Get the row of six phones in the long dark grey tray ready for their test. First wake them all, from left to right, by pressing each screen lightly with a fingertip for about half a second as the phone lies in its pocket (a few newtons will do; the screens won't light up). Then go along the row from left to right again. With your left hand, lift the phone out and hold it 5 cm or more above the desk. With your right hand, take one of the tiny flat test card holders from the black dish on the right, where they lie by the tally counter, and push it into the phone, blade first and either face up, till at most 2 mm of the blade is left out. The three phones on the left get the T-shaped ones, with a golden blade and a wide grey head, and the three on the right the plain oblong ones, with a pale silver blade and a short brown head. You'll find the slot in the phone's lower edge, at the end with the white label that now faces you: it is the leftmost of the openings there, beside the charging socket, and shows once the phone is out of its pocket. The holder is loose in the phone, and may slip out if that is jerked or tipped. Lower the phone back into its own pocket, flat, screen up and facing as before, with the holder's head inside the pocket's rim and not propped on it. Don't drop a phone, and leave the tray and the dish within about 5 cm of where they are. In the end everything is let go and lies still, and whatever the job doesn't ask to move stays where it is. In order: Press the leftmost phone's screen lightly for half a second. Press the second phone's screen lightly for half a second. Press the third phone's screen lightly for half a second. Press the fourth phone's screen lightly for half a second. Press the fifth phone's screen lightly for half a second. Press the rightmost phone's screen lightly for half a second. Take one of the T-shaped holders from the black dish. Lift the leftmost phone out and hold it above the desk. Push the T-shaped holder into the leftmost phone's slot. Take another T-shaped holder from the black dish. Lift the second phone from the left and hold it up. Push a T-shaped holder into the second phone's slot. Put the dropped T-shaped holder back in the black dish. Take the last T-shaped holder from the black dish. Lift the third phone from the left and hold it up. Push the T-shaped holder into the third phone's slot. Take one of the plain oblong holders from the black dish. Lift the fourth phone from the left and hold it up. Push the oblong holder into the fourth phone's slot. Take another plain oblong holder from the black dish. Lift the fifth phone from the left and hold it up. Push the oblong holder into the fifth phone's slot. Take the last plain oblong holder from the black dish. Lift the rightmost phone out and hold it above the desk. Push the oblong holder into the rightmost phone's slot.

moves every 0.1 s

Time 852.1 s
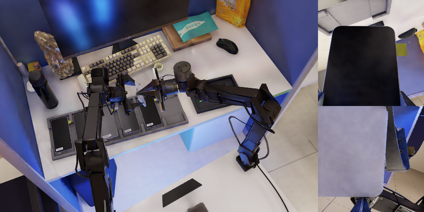C559 R471737405402515486518533407000 L475757418577554535481467592076

R501503501
R501503500
R501504500
R501504501
R501503500
R501502500
R501502501
R501502500
R500502500
R500502500
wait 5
R505493497504500499500
R510484493508500499500
R512483491515500499500 L502502500502501503490
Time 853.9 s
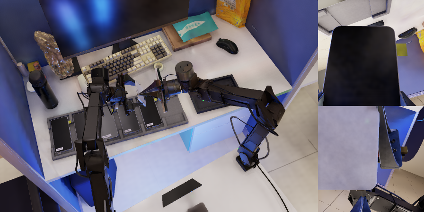C559 R474737404403520488519536409000 L475757418577553535481466592076

R510481492522500501500 L504504501503502507490
R509483492525500502500 L506507503505504512490
R508484493525500502500 L507509503505505515490
R509486494525499501500 L506514503504505516490
R510489495524499499500 L506517502503504516490
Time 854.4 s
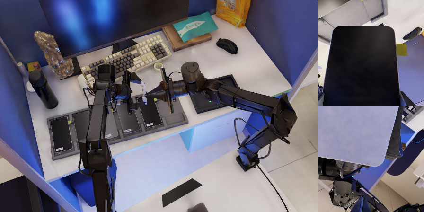C559 R480733401404526495521564426000 L479757419571562534495456590076

R513492497524499497500 L505516503504504516490
R515494499524499496500 L505515504505505517490
R518497503523499495500 L505515504505505517490
R519499505523499493500 L504515503504504517490
R520501507522499492514 L504515503504504517490
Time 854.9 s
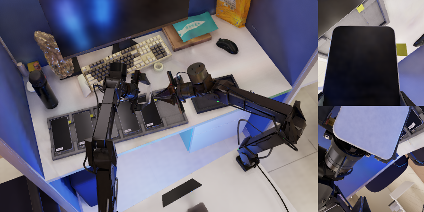C559 R489735400408539504532580449002 L483760420559573535513449585076

R521502508522499492511 L503514504505504517490
R521502508522499492518 L503515504505505517490
R521502508522499492511 L503514504505505518490
R521504508522499491517 L503514504505504518490
R520504509522499491512 L503514504505504518490
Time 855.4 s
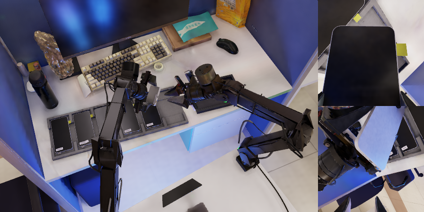C559 R500739403416552517547584475029 L487764421546581536532447578076

R520504509521499491517 L502513505505504518490
R521504509521500491512 L501513506506504518490
R521504509522500491517 L501513505506504518490
R520504510522499491512 L502512506506504518490
R520503510522499491518 L502513506506504518490
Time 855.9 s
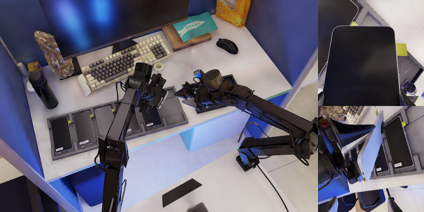C559 R512745405427559533563578500056 L491767422532586540550449570076

R520502510522499491513 L501512507506504518490
R520502510522499491517 L500510508507504519490
R520503510521499491512 L500510508507504519490
R520502510521499491517 L500510507507504519490
R520501511522500491512 L500510508507504518490
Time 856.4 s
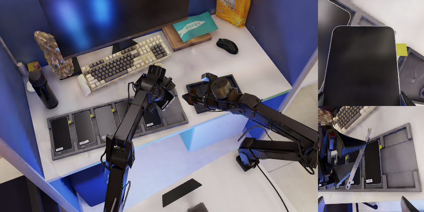C559 R523750408437559550576562522084 L496770424519587545567455559076

R519501511522500492506 L500512508508503519490
R519500512522499492500 L499514507507503519490
R518499511522499492500 L499516507507503519490
R518498511523499492500 L499516507508503519490
R519500511523499492500 L498518508508503520490
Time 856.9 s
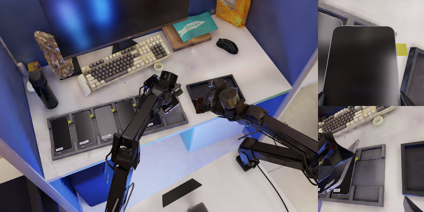C559 R535756411446552566584538539087 L500776425505585552581465548076

R519501512523499492500 L499518508508503520490
R519504512522500492500 L498518508508503520490
R519505511522500492500 L498517508508502520490
R517505510522500492500 L497516508508502519490
R514503509520499493500 L496514506508501517490
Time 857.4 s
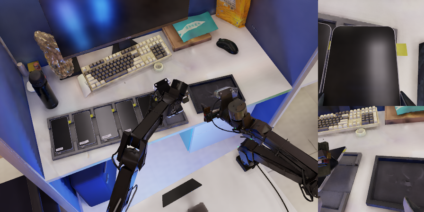C559 R545765414454539580588510546087 L504785427494580560591479537076

R511499508516499495500 L495510506507500515490
R508496506514499497500 L494508506506500514490
R505495504512498499500 L494507505506499514490
R503495504510498499500 L493508504506499513490
R502494504509498499500 L493506504505498512490
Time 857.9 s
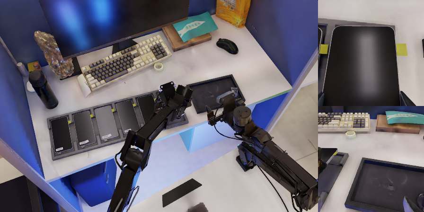C559 R550769416457531585589496546087 L506789428489576564594488531076

R501492503508498500500 L492504504504498510490
R499489502506499502500 L492503504505497511490
R497488501505499503500 L493503504506498511490
R497489502504499503500 L494506503505498512490
R498489502504500502500 L493505502504498510490
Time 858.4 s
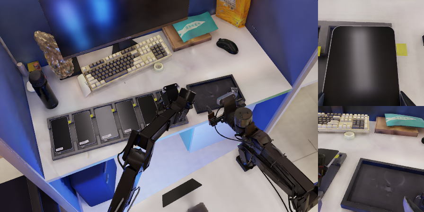C559 R551769416457529585588494547087 L507792429486573567596494527076

R497488502504499502500 L490501502504496509490
R498490502503500502500 L489498503504496507490
R498493501 L489498502503495507490
R500495500 L490498502503496506490
R501498500 L489498501503495506490
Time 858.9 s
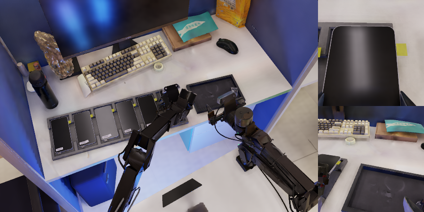C559 R550767417456526586588494547087 L507792429484571568596496527076

L491498501502496505490
L494499501501497504490
L497500500
hold
hold
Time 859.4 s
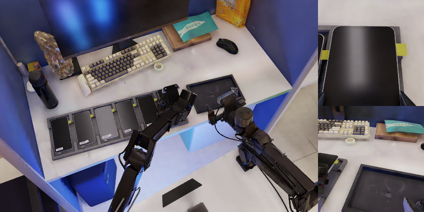C559 R550767417456526586588494547087 L505792429479570569595499530076

hold
hold
hold
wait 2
L500503501501501500490
L500506501502501501490
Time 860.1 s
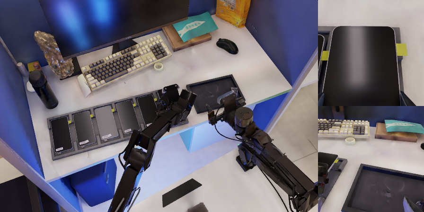C559 R550767417456526586588494547087 L505793429479569569595500530076

L500510501
L500510502
L500509501
L500509500
L500509501
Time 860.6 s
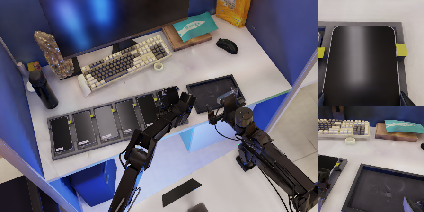C559 R550767417456526586588494547087 L505796430479568570596500530076

L499507501
L499506500
L499506500
L499506501
L499507501
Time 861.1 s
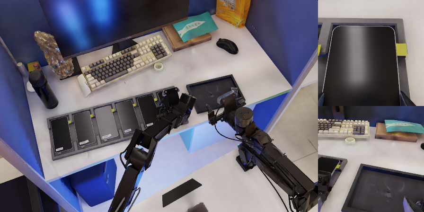C559 R550767417456526586588494547087 L505798430479568570596500529076

L499505500
L499503500
hold
hold
hold
